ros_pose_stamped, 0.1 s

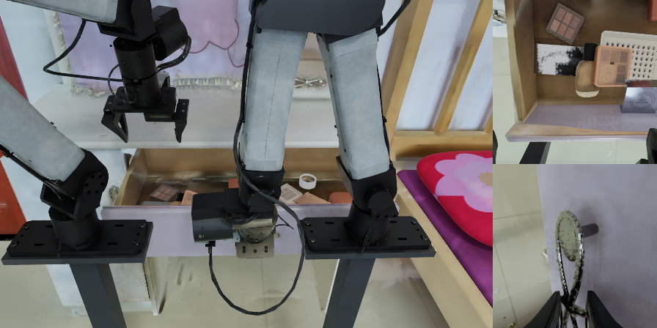R 89 -51 -86, 59 -1 -81, 81 -1 59, 18. L 183 141 92, 25 1 -97, 0 -100 -1, 98. Camera -411 -3 413, 84 -5 -55, -5 -100 3
right_pose: {position: {x: 0.0889, y: -0.0510, z: -0.0861}, orientation: {x: 0.676, y: 0.670, z: 0.215, w: 0.220}}
right_gripper: {position: 0.0184}
left_pose: {position: {x: 0.1826, y: 0.1405, z: 0.0918}, orientation: {x: -0.992, y: -0.001, z: -0.124, w: 0.004}}
left_gripper: {position: 0.0982}

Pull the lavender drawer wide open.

right_pose: {position: {x: 0.0559, y: -0.0522, z: -0.0860}, orientation: {x: 0.678, y: 0.671, z: 0.205, w: 0.218}}
right_gripper: {position: 0.0000}
